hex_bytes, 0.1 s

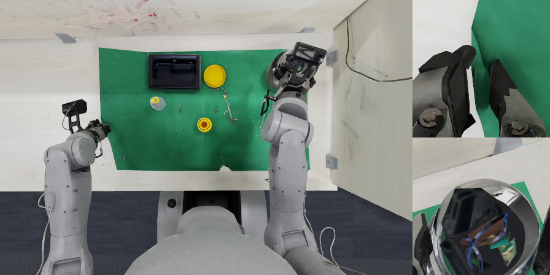R 236 677 201, 27 50 83, 95 0 -31, 71. L -402 827 20, -10 94 34, 96 1 28, 9. Camera 843, -4 100 -2, 100 4 0

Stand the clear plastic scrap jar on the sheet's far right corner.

7EB80280B800800800BED804801800800800800FFF
